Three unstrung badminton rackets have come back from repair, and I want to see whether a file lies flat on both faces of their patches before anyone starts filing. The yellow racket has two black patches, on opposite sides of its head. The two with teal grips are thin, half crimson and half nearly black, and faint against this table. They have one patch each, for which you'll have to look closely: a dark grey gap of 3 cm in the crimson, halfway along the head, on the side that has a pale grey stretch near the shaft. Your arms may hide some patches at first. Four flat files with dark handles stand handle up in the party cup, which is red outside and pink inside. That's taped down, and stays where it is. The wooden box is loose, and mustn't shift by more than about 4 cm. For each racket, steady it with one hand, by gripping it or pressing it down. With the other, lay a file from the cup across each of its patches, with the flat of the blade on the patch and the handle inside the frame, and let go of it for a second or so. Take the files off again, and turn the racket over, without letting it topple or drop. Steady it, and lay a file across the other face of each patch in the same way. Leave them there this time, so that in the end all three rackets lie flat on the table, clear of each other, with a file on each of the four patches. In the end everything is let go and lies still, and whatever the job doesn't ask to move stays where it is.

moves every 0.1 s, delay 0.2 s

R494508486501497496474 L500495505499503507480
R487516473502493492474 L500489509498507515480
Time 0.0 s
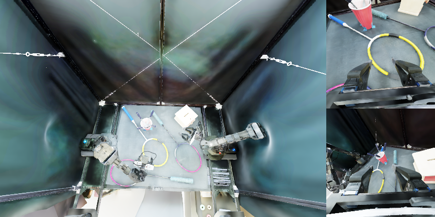C563 R534747331415524547553547571059 L469800292519556581597500477058

R478525452503487486485 L500480516496511522489
R472528440503485484500 L502472520493514526500
R470531434503484483500 L502469522492516527500
R469532432503483482500 L502469522491517526500
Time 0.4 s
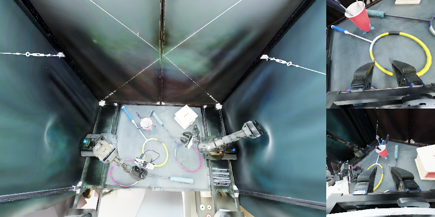C563 R528757319416537539552536578034 L467795297514563577589526462039

R469532432503483482500 L502469521490519524500
R469532431502483482500 L502469520489521523500
R469532430502483482500 L503469520489523522500
R470532430502484482500 L503468521489523520500
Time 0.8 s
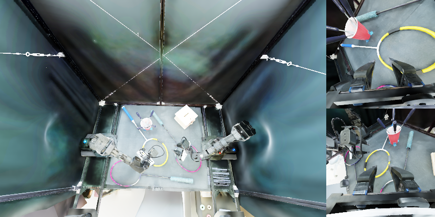C563 R516772295422558524540517590034 L467784306507575565557551435039

R470532430501484482500 L504468520489525518500
R470531429500484482500 L505467519489526517500
R471531430499485483500 L507467520489527515500
R472531429499485483500 L506467521489527514500
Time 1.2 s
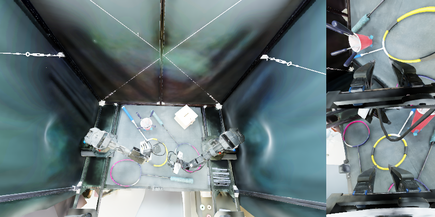C563 R506788273436576514524502597034 L466774315504584554515553416039

R478529442498488487500 L507467522490528511500
R484526456498492491500 L507467522490529510500
R490511472497496497500 L507468523491530509500
R494497482497498500500 L507470524491530508500
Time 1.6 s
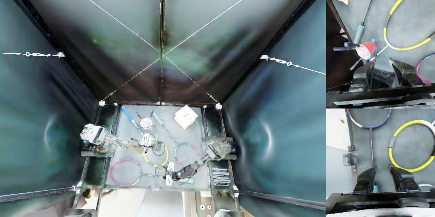C563 R499802258450586508511497599034 L467765324504591542471541414039

R495488486497499502500 L507471527492531507500
R496486489497499503500 L506473528493531507500
R497486489497499503500 L507475530494532506500
R497486489497498503500 L507477531494532506500
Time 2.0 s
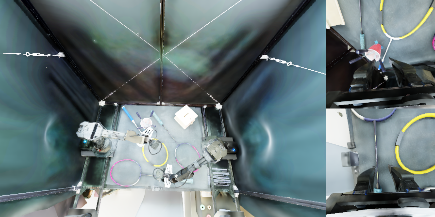C563 R499804257452587508511497599034 L469759333504594533436528428039

R497487490497499503500 L507480532495532505500
R497488493498499503500 L506482533495532505500
R497490496 L506484533496533504500
R499494498 L507486534496533504500
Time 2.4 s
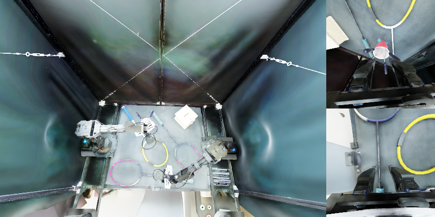C563 R498802254450587506509499600034 L471755345504597525409514462039

R499497500 L506490533496533504500
R499498501 L507494533496533504500
L506500534497533504500
L507501534497533503500
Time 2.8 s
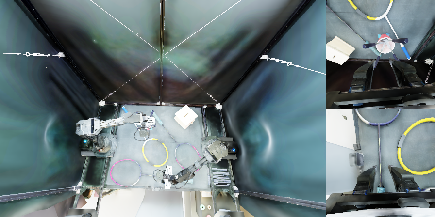C563 R498801254449586505509499600034 L472753356505598519400504506039

L507502533497533502500
L506503534497533502500
L507507528497528501500
L507510524497522501500
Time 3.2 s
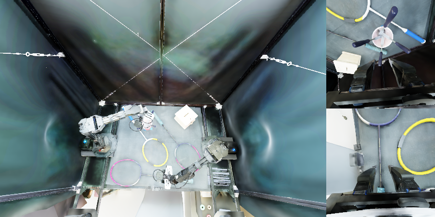C563 R498800254449586505509499600034 L474756368506599513415498553039

L507507513498512500500
L507501506499505499500
L506496502
L506495501
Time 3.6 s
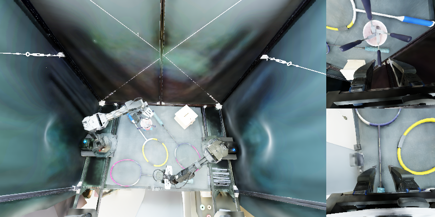C563 R498800254449586505509499600034 L475760372505599510424497565039

L505495501
L505495502
L504496501
L502498501
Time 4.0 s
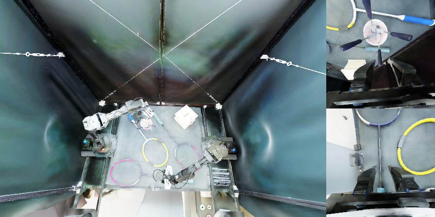C563 R498800254449586505509500600034 L475759372506599510424498565039

hold
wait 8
R501502499
R503505497
R504507497
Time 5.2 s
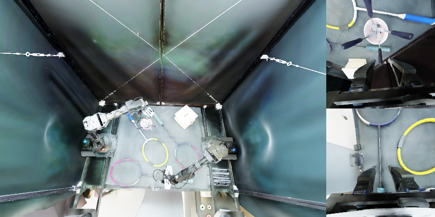C563 R498800254449586505509500600034 L476759372506599510424498565039

R506510497
R508512495
R510513496
R510516497
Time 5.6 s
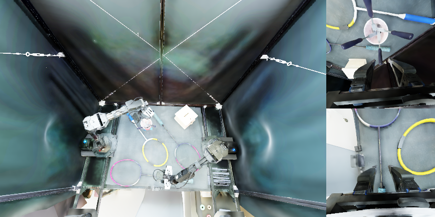C563 R497800253447585505511501599034 L476759372506599510424498565039

R510519497501499497500
R510519498501499497500
R510521499502499497500
R508520498502499498500
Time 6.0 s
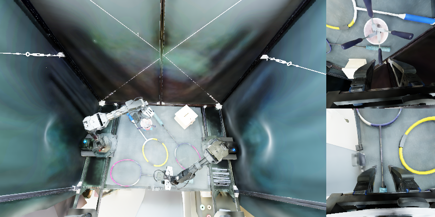C563 R498801252447585504511502599034 L476759372506599510424498565039

R509521500503499497500
R508520500502499497500
R508521500502499497500
R508521500502499497500
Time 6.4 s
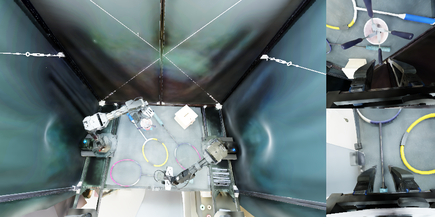C563 R498804252447585504511502599034 L476759372506599510424498565039

R507520500502499498500
R507519501502499498500
R508520501502498497500
R508520501502498497500
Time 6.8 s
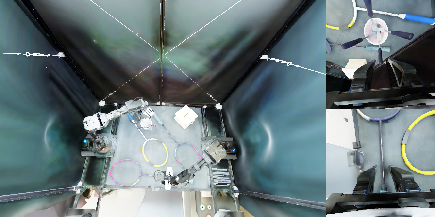C563 R498806252447585504511502599034 L476759372506599510424498565039

R508519501502499497500
R508518502502499497500
R508519501502499497500
R508519501502499498500
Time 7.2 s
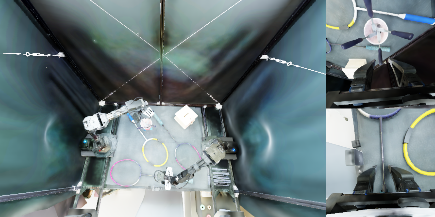C563 R498809252447585504510502599034 L476759372506599510424498565039

R508519502502499498500
R508519502502499497500
R510522503503499496500
R500500500500500500500
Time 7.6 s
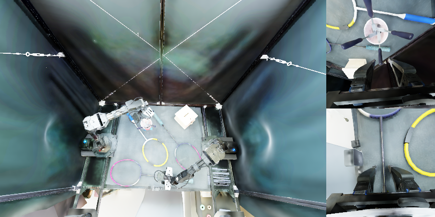C563 R498809251446584503510502599034 L476759372506599510424498565039

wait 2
R501502500
R506500502501500497500 L504510501
R512498502502500495500 L508521503
R511498502502501496500 L509533504
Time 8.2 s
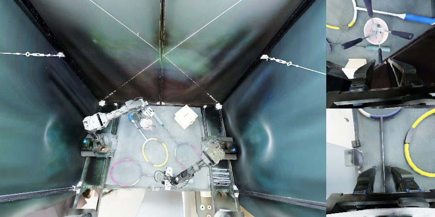C563 R499809252447585504510502599034 L477760373507599510424499565039

R506498500 L506543503
R504500499501499500467 L502537501
R503500498501498500467 L500529500
R503501497501498500481 L498522500
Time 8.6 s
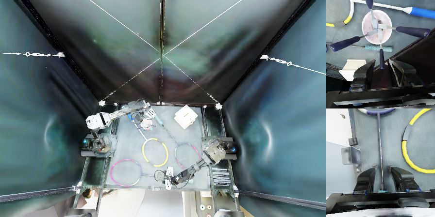C563 R500809253449586505512501599020 L480769374508599511425499566039

R504501498501499500494 L498520500
R503500498500499500494 L496515499
R502501500500499500494 L496510499
L496508499
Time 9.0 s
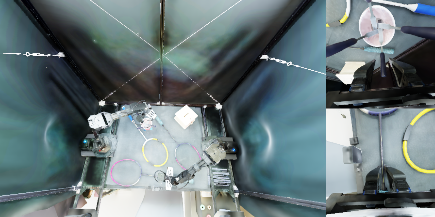C563 R500809252449586505510500599007 L481774374508599511425499566039

L496507499
L496506499499499502461
L496505499499499502461
L497505498499499501476
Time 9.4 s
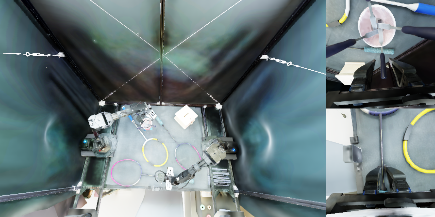C563 R501809252449586505510500600007 L480775375508599511424499566024

L498503498499500500484
L497503499500499501484
L498503499500499501484
L499503499
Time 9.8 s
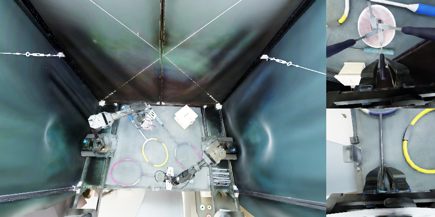C563 R501809252449586505510500600007 L480775375508599511424499565017

L499503499
L498502498
L499503498
L504491504
L509479510
L513467515
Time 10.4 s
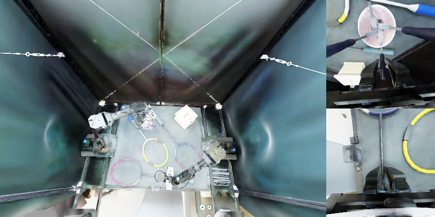C563 R501809252449586505510500600007 L480775375507599511424499565016

L517460517
L521447520
L522439522
L519428517500501498490
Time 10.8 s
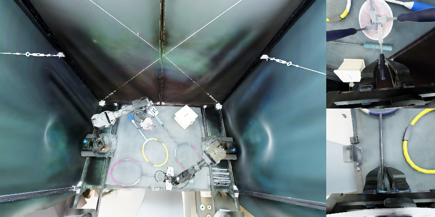C563 R501809252449586505510500600007 L484764380505599510423498564017

L515425511
L508445505500500499490
L491464475492496502490
L478474448485491505490
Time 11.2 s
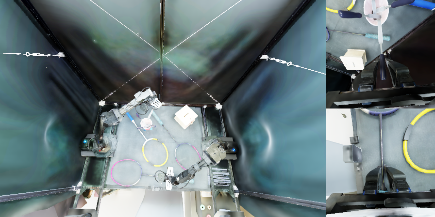C563 R501809252449586505510500600007 L489743384503600507422498563017

L470477432481489507490
L467475422480489507490
L466480419479490507490
L466483419478490507490
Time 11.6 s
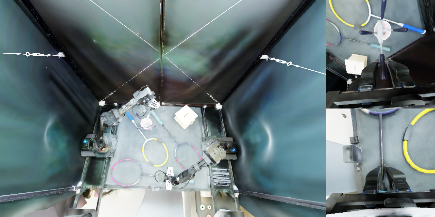C563 R501809252449586505510500600007 L480739367495599487414502551017

L465488420478489507490
L465493421478489507490
L466502422478489507490
L467510423478489507490
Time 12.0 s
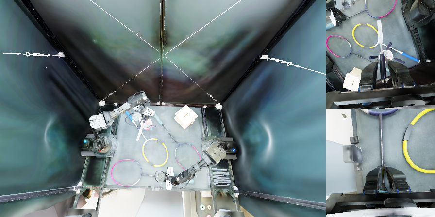C563 R501809252449586505510500600007 L465739339488589456405503532017

L469521427477489507490
L470528429477489507490
L472535434480489506490
L473540435482491506490
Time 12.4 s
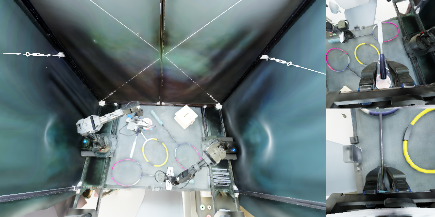C563 R501809252449586505510500600007 L455747318488575435402500518017

L474544438488494503490
L475545440493497501490
L474548441496500500490
L474549442
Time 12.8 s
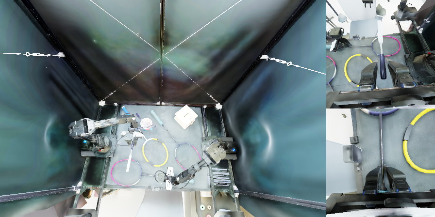C563 R501809252449586505510500600007 L446763297490564424400495509017

L474550443
L475550444
L475553445
L475555447
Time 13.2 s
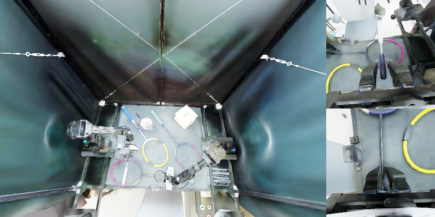C563 R501809252449586505510500600007 L437781278491563423400497509017

L481552461
L486548474
L493529488
L495513494
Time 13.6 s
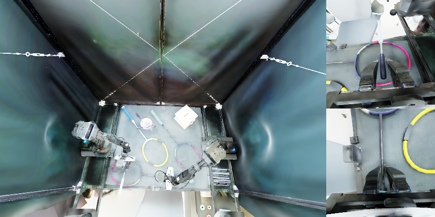C563 R501809252449586505510500600007 L431801263491562422401498510017

L497504496
L496502497
L496501497
L496500497
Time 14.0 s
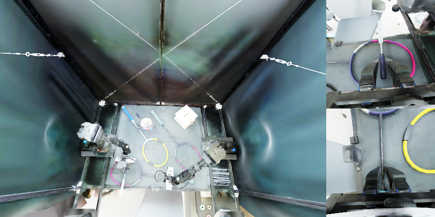C563 R501809252449586505510500600007 L431803263491562422400497509017

L498500498
L498500499
hold
hold
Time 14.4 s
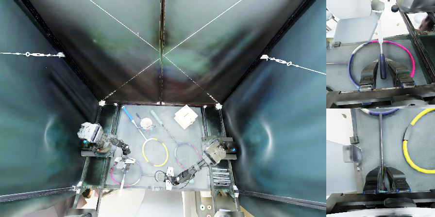C563 R501809252449586505510500600007 L430803262490562422401496509017

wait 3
L500503502502500500490
L501506503504500499490
L501506503505500499490
L501507503504500500490
L501507503504500500490
L501507503504500500490
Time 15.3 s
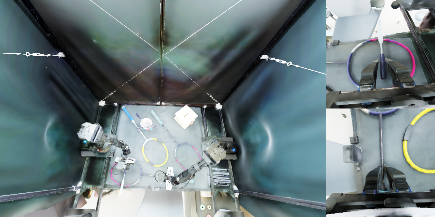C563 R501809252449586505510500600007 L430805263490565425401497510017

L501508502
L501508501
L502508501
L501508500
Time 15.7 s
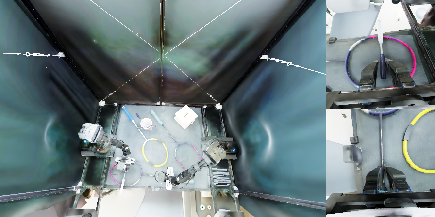C563 R501809252449586505510500600007 L430807264490567427401496509017

L502508501
L501508500
L501507500
L501507501
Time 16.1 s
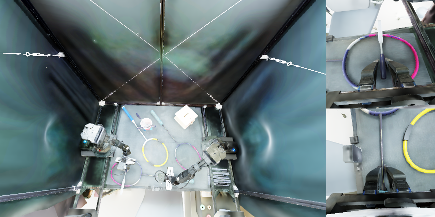C563 R501809252449586505510500600007 L430810264490567427401496510017

L500507501
L500506501
L500507501
L500500500500500500490
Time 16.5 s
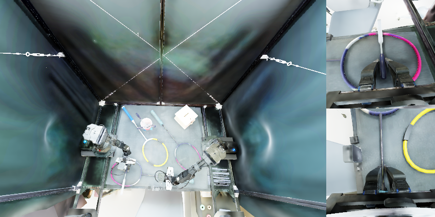C563 R501809252449586505510500600007 L430812263491567426401496509017

L500500500
hold
hold
L499500501501500500522
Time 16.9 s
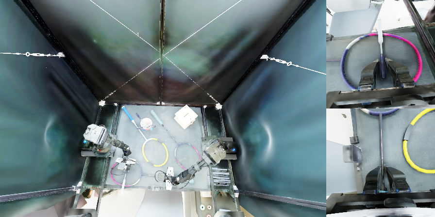C563 R501809252449586505510500600007 L430812263491566426400496509017

L500498501501500500522
L499499501501500500518
hold
hold
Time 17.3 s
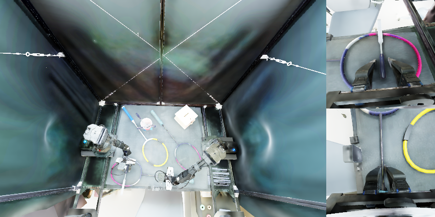C563 R501809252449586505510500600007 L430812264490567426401496509037

hold
hold
hold
hold
hold
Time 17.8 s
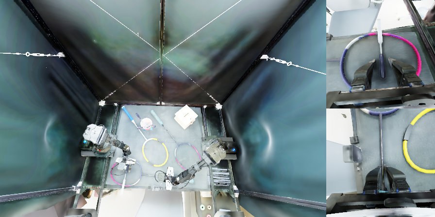C563 R501809252449586505510500600007 L430812264491567426401496509038

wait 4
L500500501508500499500
L501500502518500498500
L501499500523501497500
L504499500525502495500
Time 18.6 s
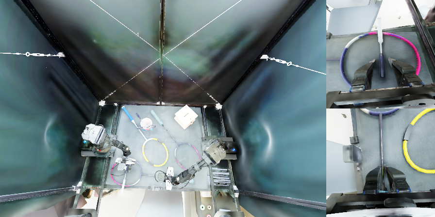C563 R501809252449586505510500600007 L428812264490576436400493507038

L508498500516502494462
L509497498506503494462
L510498499501501496476
L511497498500500497483
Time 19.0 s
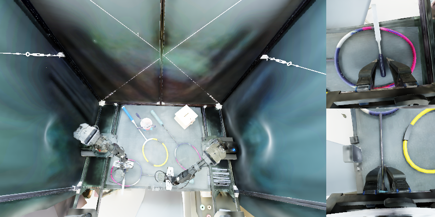C563 R501809252449586505510500600007 L427811265491586450400494508017

L509498498500499498483
L510497498499499498483
L507498499
L504499499
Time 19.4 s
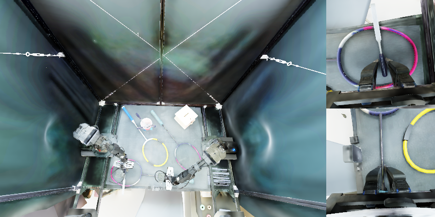C563 R501809252449586505510500600007 L429811265493587450400496508017

L503499500
hold
L502484501
L502468501
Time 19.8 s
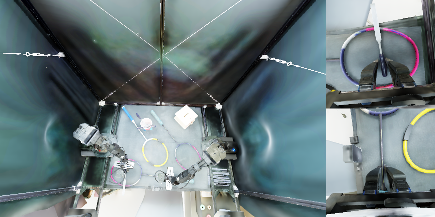C563 R501809252449586505510500600007 L430810264493586450400496507017

L513450509501499499490
L522440516
L533453536501498499490
L539470551
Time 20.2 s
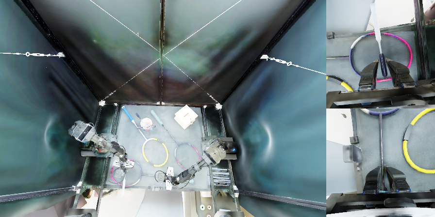C563 R501809252449586505510500600007 L434794268493586450400496507017

L543487562501496500490
L542496564501496500490
L542503562501497501490
L544506560501497501490
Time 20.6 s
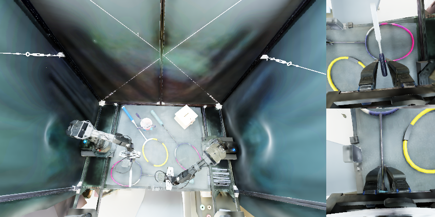C563 R501809252449586505510500600007 L447788287496587451400497503017

L551508555501497501490
L556509549500497500490
L562510539500497500490
L567510531
